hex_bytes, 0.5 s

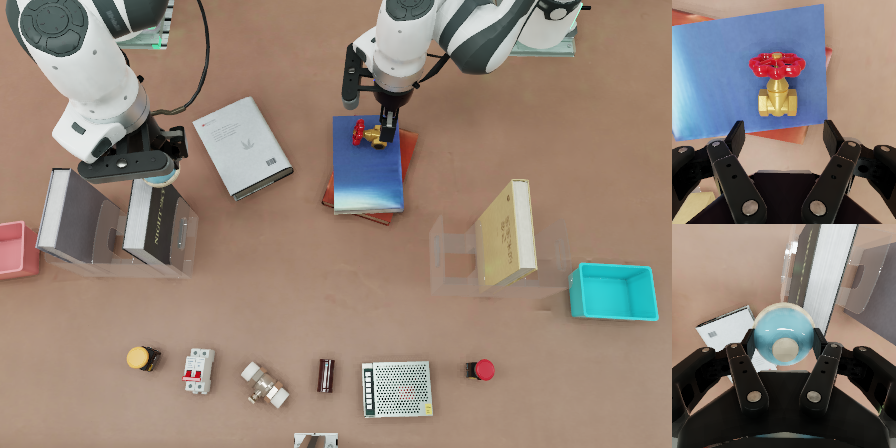R -311 779 361, -3 100 -2, -99 -3 -15, 63. L 105 914 524, -1 100 2, 11 -1 99, 78. Camera 1045, 0 95 31, 100 0 0

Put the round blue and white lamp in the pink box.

83EBA68088088067FDBE37FD7FF8038008008001DF
